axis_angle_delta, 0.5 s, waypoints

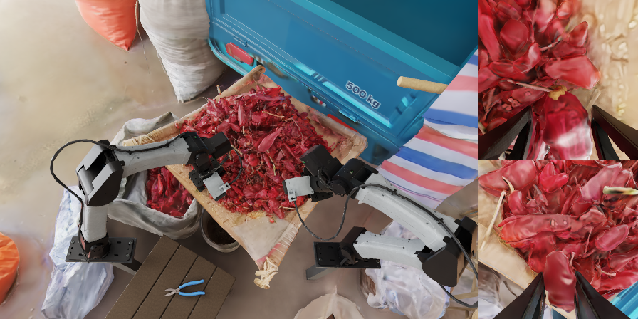R 187 -253 628, 39 13 -91, 87 28 41, 30. L 222 56 537, 1 -15 -99, -62 78 -12, 60. Camera -193 -25 1428, 50 -1 -87, 2 -100 3

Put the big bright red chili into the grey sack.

right gripper: 2.8
left position: 0.0 0.4 0.8; rotation: -0.21 -0.98 0.06 0.5; gripper: 5.0
